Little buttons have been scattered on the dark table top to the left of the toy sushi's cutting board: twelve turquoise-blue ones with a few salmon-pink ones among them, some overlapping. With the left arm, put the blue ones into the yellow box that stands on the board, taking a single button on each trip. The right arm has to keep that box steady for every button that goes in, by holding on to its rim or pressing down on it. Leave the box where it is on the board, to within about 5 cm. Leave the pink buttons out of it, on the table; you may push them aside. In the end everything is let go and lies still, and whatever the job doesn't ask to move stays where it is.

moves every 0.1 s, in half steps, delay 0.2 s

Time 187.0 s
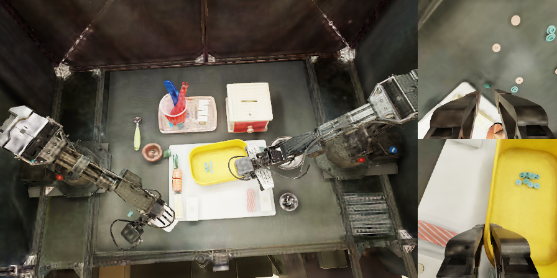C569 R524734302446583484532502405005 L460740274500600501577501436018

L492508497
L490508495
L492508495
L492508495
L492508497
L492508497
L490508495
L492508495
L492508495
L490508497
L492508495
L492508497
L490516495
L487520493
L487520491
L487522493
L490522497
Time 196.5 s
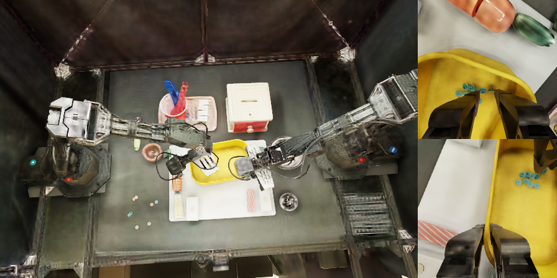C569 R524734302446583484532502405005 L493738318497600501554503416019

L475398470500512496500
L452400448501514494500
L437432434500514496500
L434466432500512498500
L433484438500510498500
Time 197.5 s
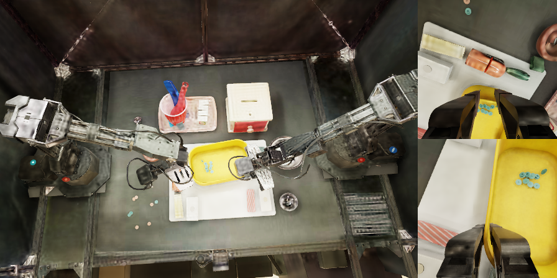C569 R524734302446583484532502405005 L472722301497600501542503409019

L455504458500508498500
L448510453500508500500
L439516443500510500500
L441530445500510500500
L444544451500510500500
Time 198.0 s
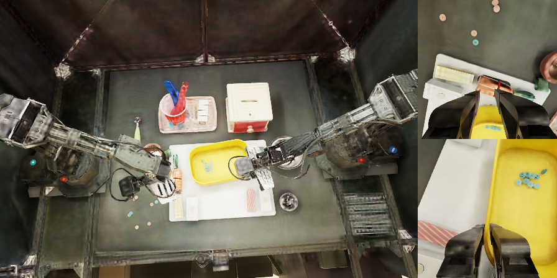C569 R524734302446583484532502405005 L463723292497600501537502407019

L451548460500508500500
L466536471500506500500
L479536482500506498500
L489538491
L493540493500504500500
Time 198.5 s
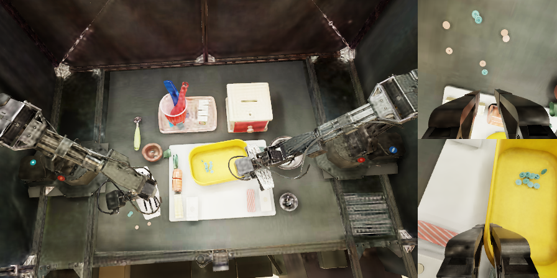C569 R524734302446583484532502405005 L454731285498600501531502405019

L492538495
L490534495
L490528495
L490526495502506502500
L490524495
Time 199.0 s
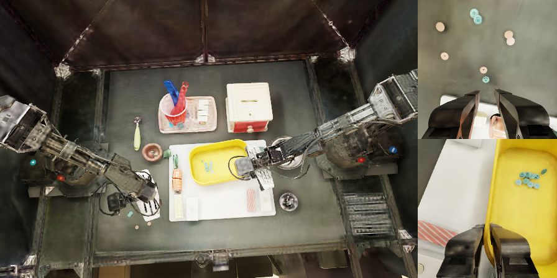C569 R524734302446583484532502405005 L454738284499600501530501405019

L488524495
L490522495
L492516497
L492512497
L494508497
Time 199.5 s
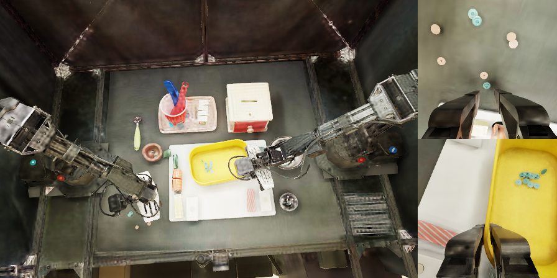C569 R524734302446583484532502405005 L453741284499600501529501404019

L492508499
L492508497
L492506497
L492508497
L492508497
L492508497
L492508497
L492506497
L492506499
L492506499
L492508497
L494506497
L492512495
L490516495
L488516495
L490518495
L492522497
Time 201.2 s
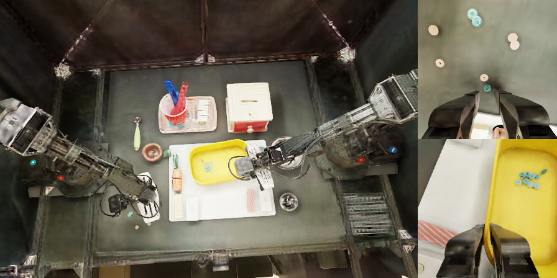C569 R524734302446583484532502405005 L453743283499600501529501404019

L492518497
L492512497
L492508497
L492508497
L492510499
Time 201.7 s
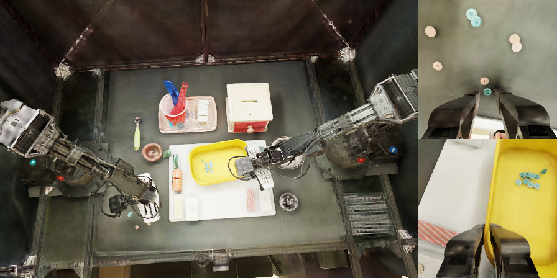C569 R524734302446583484532502405005 L453744283499600501528501404020

L492510499
L492508497
L492508497
L490510497
L492508497
L492510497
L492510499
L492508497
L494508497
L492508497
L492508499
L492508497500502502481
L492508499500502502481
L492510499502502502492
L494508497502502502492
L492508497500500502492
L494474499
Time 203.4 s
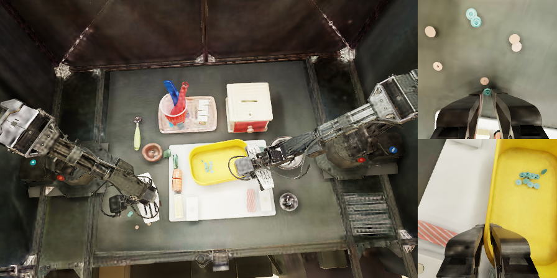C569 R524734302446583484532502405005 L453744283499600501528501404010

L496438500502498502492
L519404512
L542388524500496500492
L557408539
L562434546
L562450544500496498492
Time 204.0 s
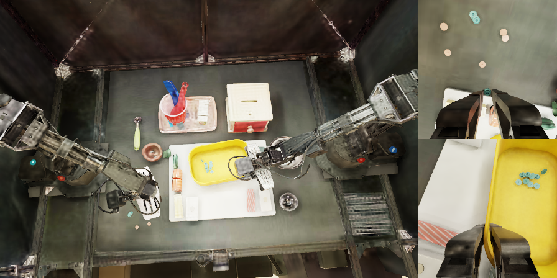C569 R524734302446583484532502405005 L459726288497600501530502405010

L544470530
L547484532
L557492537500498500492
L568494550
L551498539
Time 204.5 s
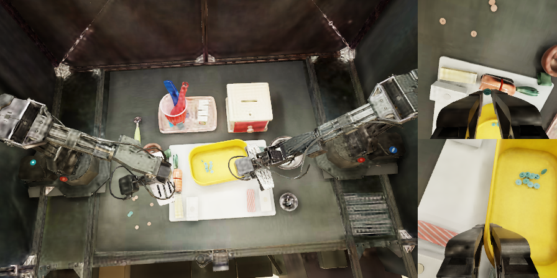C569 R524734302446583484532502405005 L470721297498600501531502405010

L551498537
L559498539500498498492
L568498548
L551498537
L547514534
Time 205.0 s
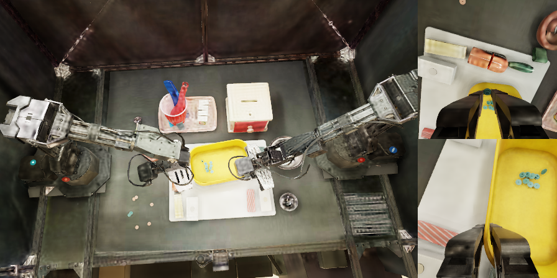C569 R524734302446583484532502405005 L482721306498600501533502406010

L551530535500498500492
L557536539
L545526532
L529530519
L515534507500498498492
